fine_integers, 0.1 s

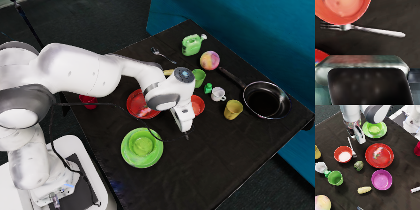R 538 -127 97, -2 2 -100, -23 -97 -2, 41. Camera 230 -435 860, 31 44 -84, 82 -57 0
53815,-12660,9733,-31017,3588,338,4072

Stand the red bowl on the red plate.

57996,-14163,9422,-30292,2314,253,4156
